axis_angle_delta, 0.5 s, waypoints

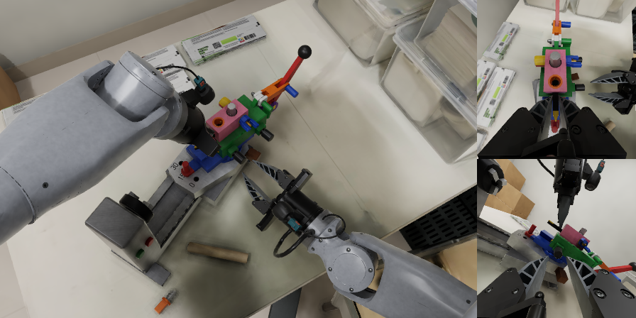R 402 -156 107, 96 27 0, 22 -79 57, 30. L 485 -101 155, 14 -43 -89, -96 -29 -1, 10. Camera 117 23 809, 41 -21 -89, -47 -89 0

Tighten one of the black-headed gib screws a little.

right position: 2.8 0.4 0.1; rotation: -0.88 -0.43 -0.20 0.1; gripper: 3.2
left gripper: 0.0
